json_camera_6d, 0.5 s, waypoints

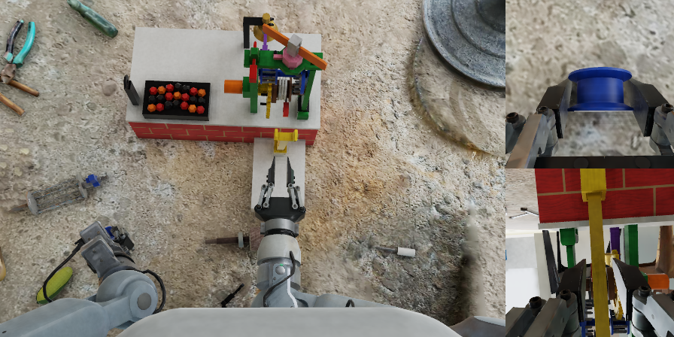R 54 -12 1083, 4 -88 48, -100 -4 1, 24. L -311 141 1194, -36 -24 90, 79 -59 16, 46. Camera 1201, 0 -26 -97
{"right": {"position": [0.054, -0.012, 1.083], "rotation": [-0.015, 0.476, 0.880, -0.999, -0.042, 0.006], "gripper": 0.024}, "left": {"position": [-0.311, 0.141, 1.194], "rotation": [-0.489, -0.772, -0.406, 0.793, -0.587, 0.163], "gripper": 0.046}}

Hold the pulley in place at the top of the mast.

{"right": {"position": [0.054, -0.012, 1.083], "rotation": [-0.014, 0.475, 0.880, -0.999, -0.043, 0.008], "gripper": 0.029}, "left": {"position": [-0.312, 0.139, 1.193], "rotation": [-0.488, -0.770, -0.411, 0.793, -0.588, 0.158], "gripper": 0.002}}
